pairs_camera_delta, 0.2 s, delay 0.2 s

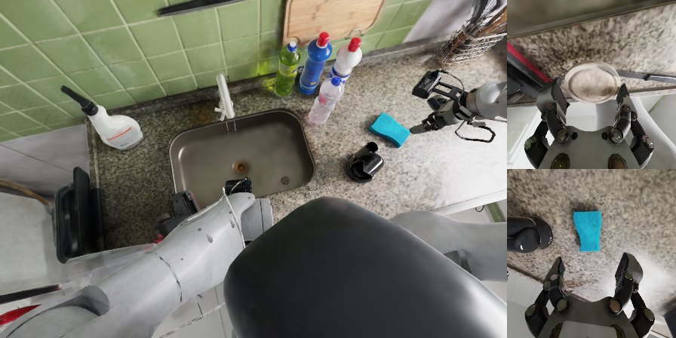R 483 -145 751, -26 3 96, 67 -72 20, 98. L -12 165 734, 0 27 96, 99 -10 3, 92. Camera 956, 0 -27 -96

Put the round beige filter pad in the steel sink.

R: position x=+0 y=+0 z=+0 rotation rx=+0.0 ry=-0.1 rz=+0.0 | L: position x=-55 y=-100 z=+30 rotation rx=+0.1 ry=-2.4 rz=-7.6 grip=-16
